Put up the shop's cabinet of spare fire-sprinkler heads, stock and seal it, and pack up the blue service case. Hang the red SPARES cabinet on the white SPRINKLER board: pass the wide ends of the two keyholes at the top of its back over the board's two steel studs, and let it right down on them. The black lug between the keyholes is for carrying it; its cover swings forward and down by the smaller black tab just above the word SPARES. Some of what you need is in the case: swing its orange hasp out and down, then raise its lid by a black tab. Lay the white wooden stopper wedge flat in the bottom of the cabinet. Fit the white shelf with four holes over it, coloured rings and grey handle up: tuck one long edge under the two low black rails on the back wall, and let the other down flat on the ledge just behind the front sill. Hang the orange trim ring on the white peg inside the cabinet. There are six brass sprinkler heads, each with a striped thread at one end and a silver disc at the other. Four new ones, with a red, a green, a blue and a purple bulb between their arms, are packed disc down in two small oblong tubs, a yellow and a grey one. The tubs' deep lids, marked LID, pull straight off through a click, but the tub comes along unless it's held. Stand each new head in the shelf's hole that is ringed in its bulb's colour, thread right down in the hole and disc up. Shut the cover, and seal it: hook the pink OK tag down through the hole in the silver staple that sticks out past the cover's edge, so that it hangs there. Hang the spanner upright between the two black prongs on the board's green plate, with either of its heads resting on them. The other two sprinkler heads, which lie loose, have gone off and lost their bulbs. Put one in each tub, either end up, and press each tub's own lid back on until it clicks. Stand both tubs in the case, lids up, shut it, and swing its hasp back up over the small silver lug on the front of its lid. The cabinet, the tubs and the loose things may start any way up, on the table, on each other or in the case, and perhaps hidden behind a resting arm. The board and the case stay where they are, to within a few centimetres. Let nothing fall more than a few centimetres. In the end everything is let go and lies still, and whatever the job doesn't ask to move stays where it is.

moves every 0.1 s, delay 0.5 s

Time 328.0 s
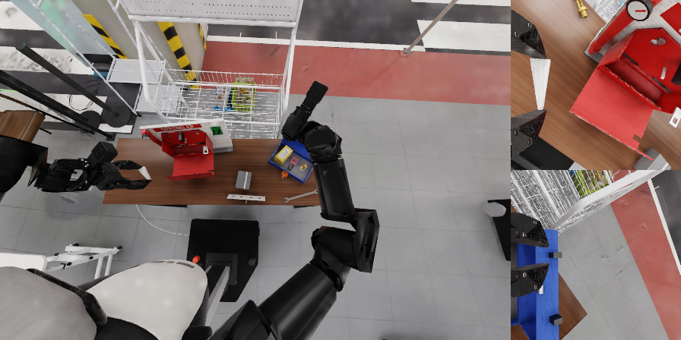C575 R553654340531582549584501445023e553605231 L396661289529592526567500426069e322601230

L520487507500495500490
L526484508500492500490
L531481510501492500490
L521488506500495500490
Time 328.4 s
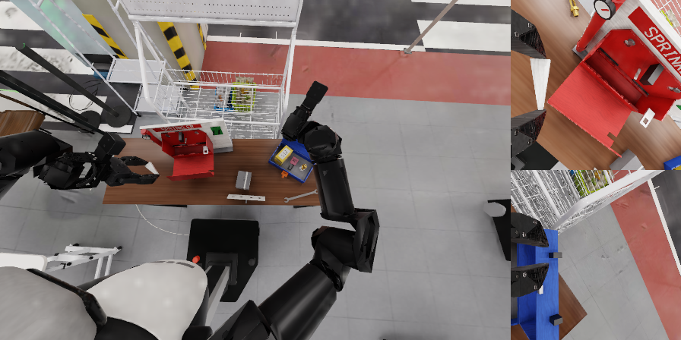C575 R553654340531582549584501445023e553605231 L406655292526592529574500433069e327597239

L521490509500492499490
L526490514500487499490e518488517
L528491512500488500490e519484518
L520500517501485501490
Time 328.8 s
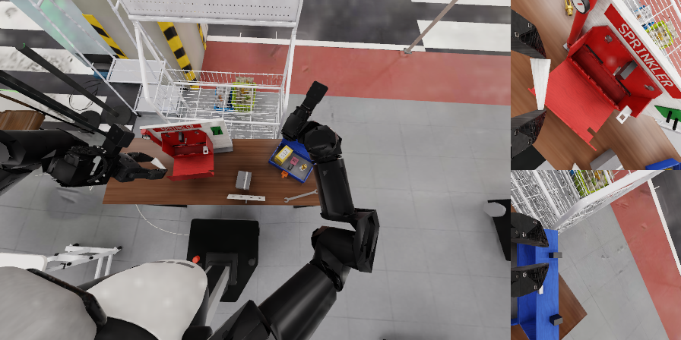C575 R553654340531582549584501445023e553605231 L416649295523592532580501440069e333593246

L517508520501482500490
L509520520499481499490
L503527520499482499490e512501507
L499519512499489500490e506491505
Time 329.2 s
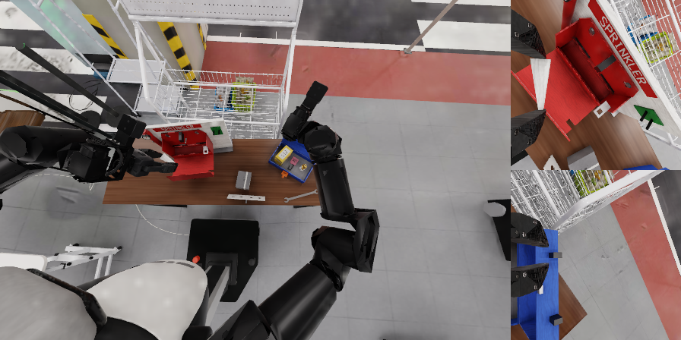C575 R553654340531582549584501445023e553605231 L426646299518592535588500453069e340592252

L497516512500490501490
L496520516500487500490
L495524512499488500490
L497514507500493500490e504495503
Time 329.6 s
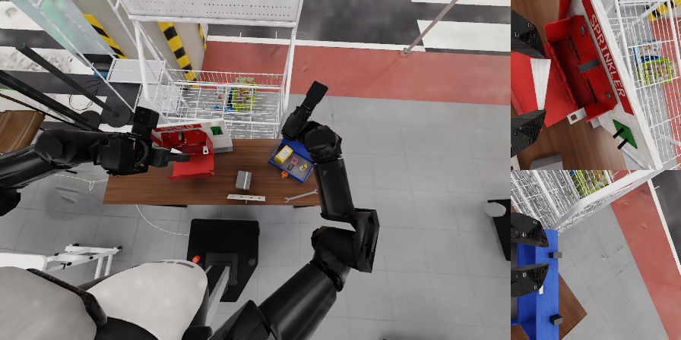C575 R553654340531582549584501445023e553605231 L431653308509592538598499479069e347593257

L498510505500494500490e504491504
L497508508500494500490
L499510507500494500490
L499509506500495500490
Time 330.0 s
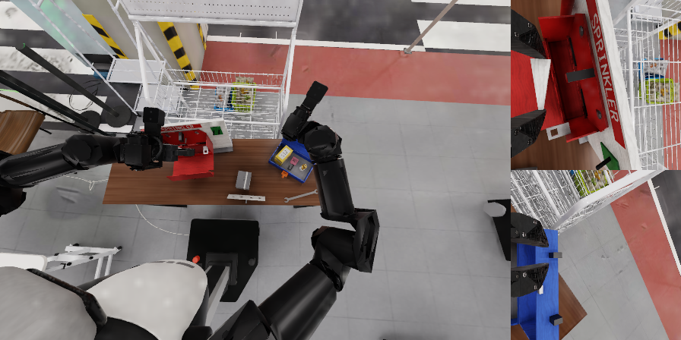C575 R553654340531582549584501445023e553605231 L429660314502592540600500494069e349593258

L499508503499496500490e504494503
L498506505500496500490e504491503
L498504506501497500490
L499505505500496500490
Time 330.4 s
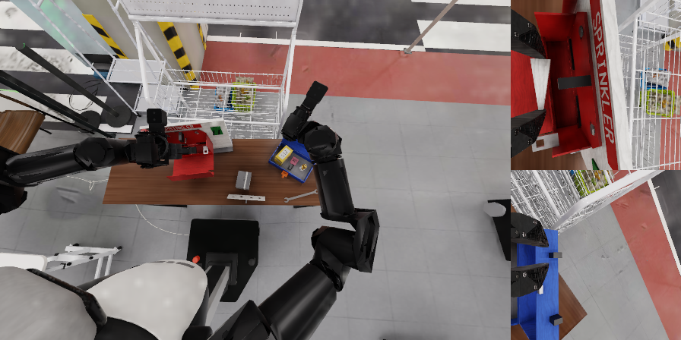C575 R553654340531582549584501445023e553605231 L428665316499592540600500502069e351592259

L499505504500496500490
L500503502e503493502
Le501491502
L500498502
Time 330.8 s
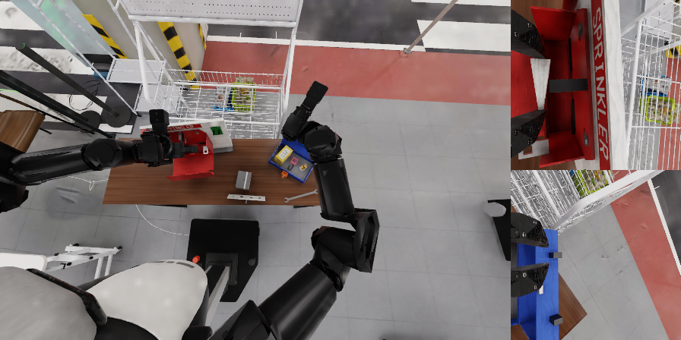C575 R553654340531582549584501445023e553605231 L428668318497592540600501507069e353591260

hold
hold
L501498500
hold
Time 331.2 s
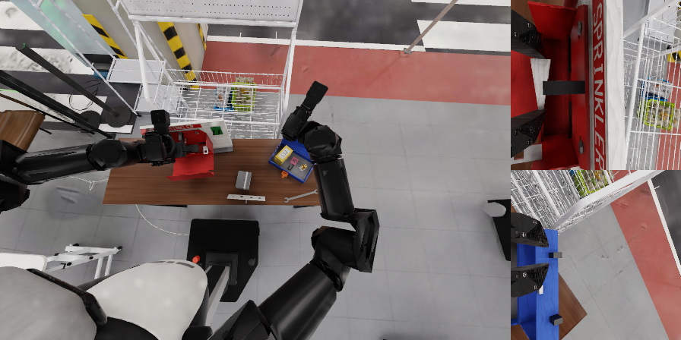C575 R553654340531582549584501445023e553605231 L428670319495592539599501510069e354591260

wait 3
L498512507
L496525514500499499490
L494528510
L495523505
L498518502
L498517501
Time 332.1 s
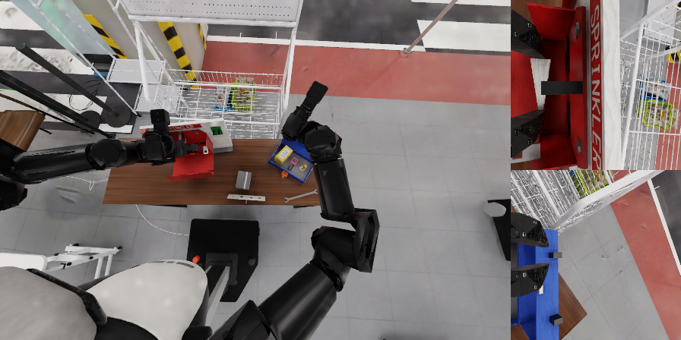C575 R553654340531582549584501445023e553605231 L428670320496591540600500510069e355591261

L498516500
L498516501
L498511500
L498505499
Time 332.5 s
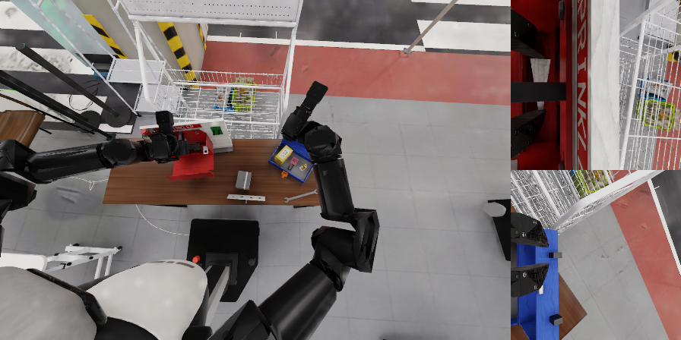C575 R553654340531582549584501445023e553605231 L427678323496592540599499511069e356593261

L499502500500500500514
L499502500500500500509
L499502500500500500507
L498502499
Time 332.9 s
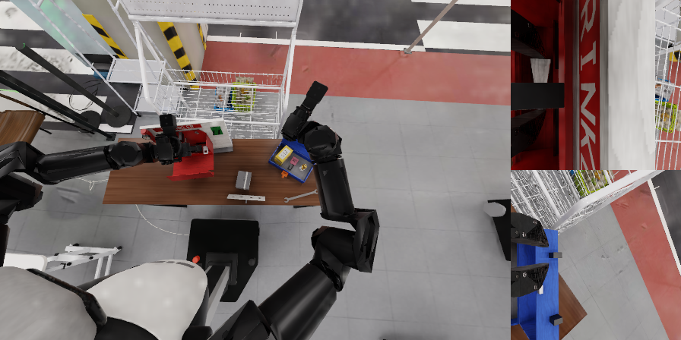C575 R553654340531582549584501445023e553605231 L427684324496592540599499511069e357596261

L498502499
hold
hold
L501481497
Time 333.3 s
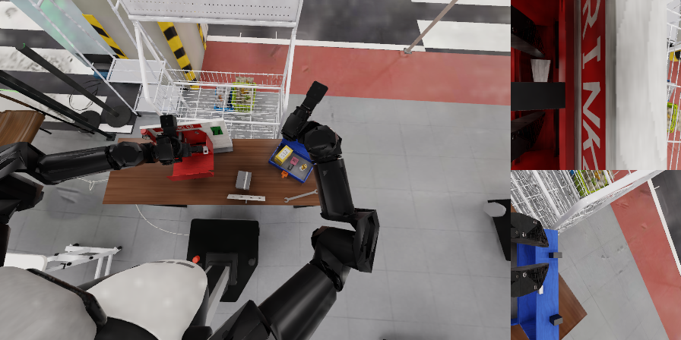C575 R553654340531582549584501445023e553605231 L427684324496592540599499511076e358596261

L501462493
L504453489
L505456481
L504475486
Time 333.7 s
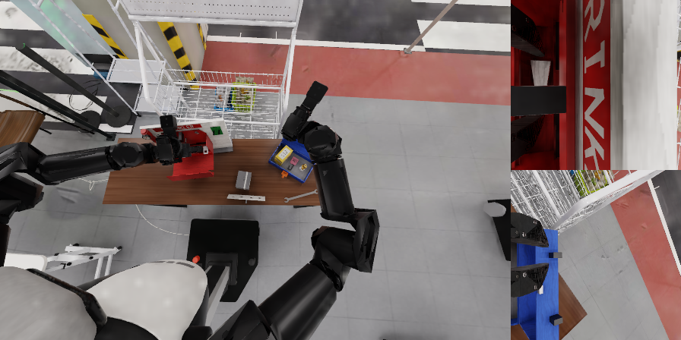C575 R553654340531582549584501445023e553605231 L426685324496592540599499511077e356595261

L503491497
hold
hold
Re492512502
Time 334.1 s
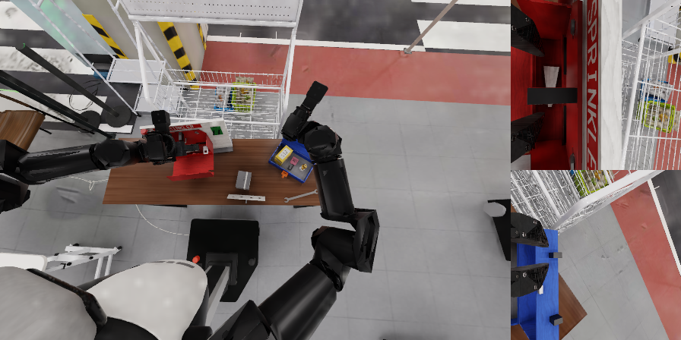C575 R553654340531582549584501445023e553605231 L426670318496592539599500512077e353591260

Re483524505
R499503499e478528507
R501503498e475527508
R501506497e470527510
R500511494e465528512
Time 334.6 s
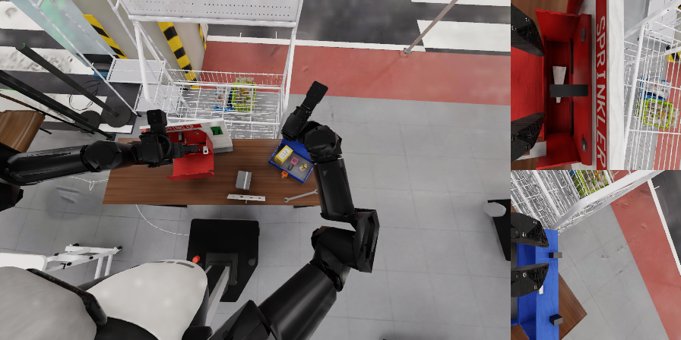C575 R554653341532581549584500445023e551607231 L427667317497592540599499511077e352589260

R502511493e461526513
R504511493e460522514
R503511492497501500500
R502511492497501501500
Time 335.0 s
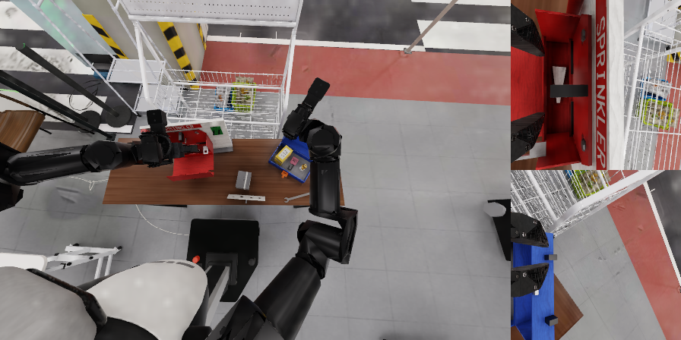C575 R553651342531581550584502446023e545614234 L427667317496592540599499511077e352589260

R504509494
R502507496
R501504497
R502501498
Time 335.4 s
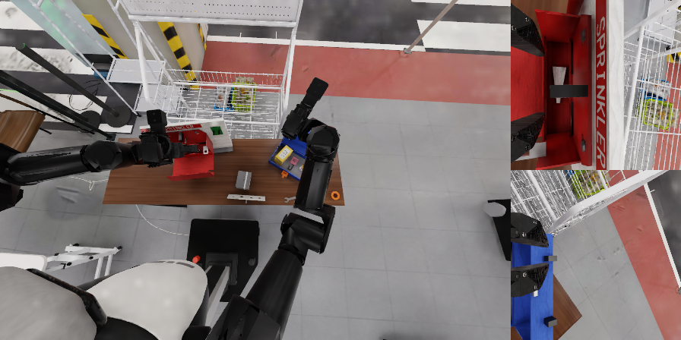C575 R553651342531581551584502446023e536620237 L427667317496592540599499511077e352589260

R502501499
hold
hold
hold
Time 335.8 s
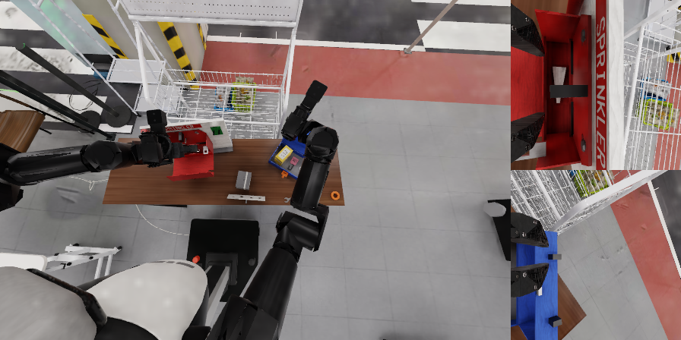C575 R553654341531582549584501446023e533622238 L427667317496592540599499511077e352589260

hold
R492497488503498499507 L501500486
R483495476505496498507 L503500473
R480498469505495498505 L506502465
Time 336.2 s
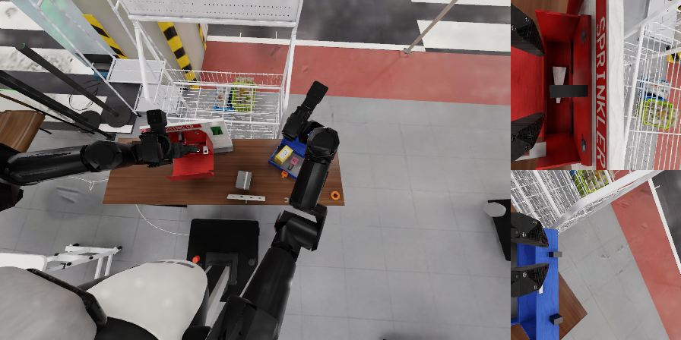C575 R553654340531582548584500445023e532624238 L427667317496592540599499511077e352590260

R489500481503497499500e515511474 L505503478
R490499482503498498500e521507471 L488505488e489491496
R487496473504497496500 L472506493e478487490
R479498469505495497500 L465507493
R489499481503497499500e513504474 L481505495
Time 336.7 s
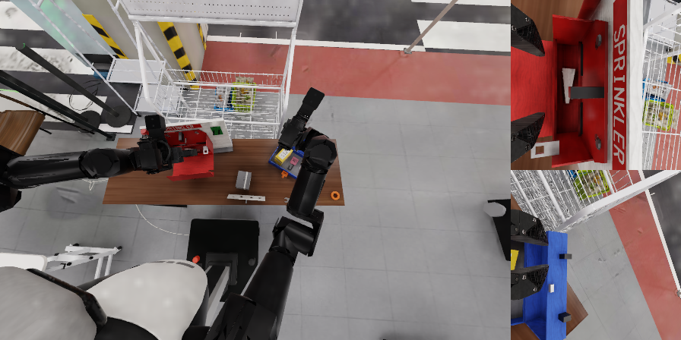C575 R548652333530578554586502450029e532629231 L428667309496591540599499512077e349590258

R489499481503497499500e517500472 L481505498
R486497474504496497500 L473505501
R479499469505495498500 L464507501
R488500481503497499500e510500474 L481504500
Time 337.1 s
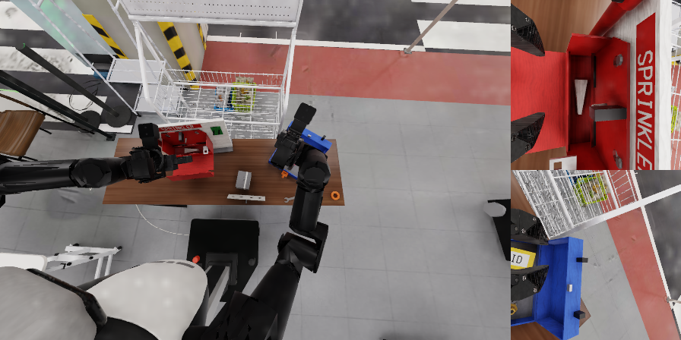C575 R542650324529574561589503454029e536634219 L419669305496592540599499511077e343588255

R488503480503497499500e512498471 L481504501
R484503473504496497500 L473505502
R479506468504495498500 L463507503
R479508469505495499500 L465507503
